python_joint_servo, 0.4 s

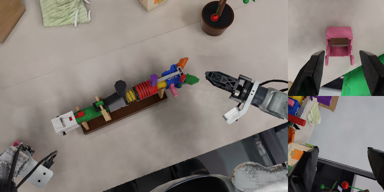R joints -53 -111 84 -22 -29 -16 -44, 274 -178 213, 71 70 -9, -17 29 94, 64. L joints -99 93 -121 12 26 -40 -38, 258 339 84, 24 19 -95, -61 79 0, 44. Camera 66 65 940, 28 -10 -96, -33 -94 0
right.servo_j([-0.923, -1.936, 1.465, -0.379, -0.509, -0.276, -0.765])
right.gripper.move(0.064)
left.servo_j([-1.724, 1.624, -2.116, 0.214, 0.451, -0.701, -0.670])
left.gripper.move(0.044)

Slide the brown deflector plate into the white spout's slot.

left.servo_j([-1.642, 1.528, -2.133, 0.297, 0.460, -0.651, -0.579])
left.gripper.move(0.043)
